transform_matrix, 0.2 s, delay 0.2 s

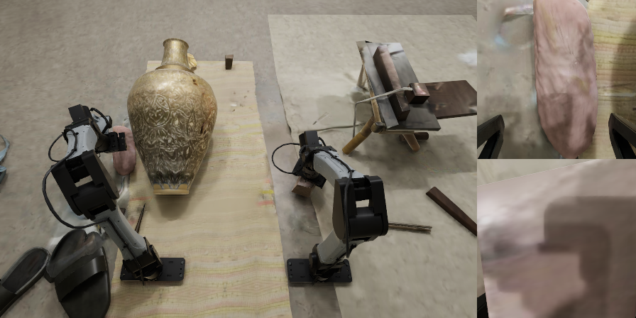R 321 -269 43, 22 -19 -96, -52 -85 4, 69. L 413 468 91, 38 8 -92, 20 -98 0, 93. Camera -139 -10 950, 51 1 -86, 1 -100 0
right matrix: 0.821 -0.525 0.223 0.321 -0.493 -0.850 -0.186 -0.269 0.287 0.042 -0.957 0.043; gripper: 0.069
left matrix: 0.903 0.197 0.383 0.413 0.182 -0.980 0.077 0.468 0.390 0.000 -0.921 0.091; gripper: 0.093

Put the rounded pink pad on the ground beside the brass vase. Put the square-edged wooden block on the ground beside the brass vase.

right matrix: 0.804 -0.526 0.277 0.331 -0.494 -0.850 -0.180 -0.269 0.331 0.008 -0.944 0.057; gripper: 0.044
left gripper: 0.094
